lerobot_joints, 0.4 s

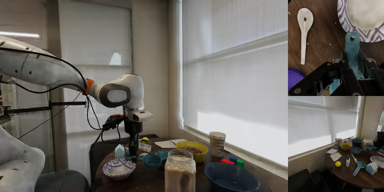R joints -5 -32 4 -145 1 114 28, 381 -10 102, 1 1 -100, 51 86 1, 22. Camera 165 -540 392, 45 89 -5, 89 -45 -2
{"j1.pos": -5.4, "j2.pos": -31.7, "j3.pos": 3.5, "j4.pos": -144.8, "j5.pos": 1.2, "j6.pos": 113.8, "j7.pos": 28.5, "grip.pos": 25}

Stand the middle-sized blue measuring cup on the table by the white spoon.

{"j1.pos": -8.9, "j2.pos": -40.0, "j3.pos": 2.9, "j4.pos": -159.0, "j5.pos": -2.9, "j6.pos": 126.0, "j7.pos": 28.3, "grip.pos": 0}
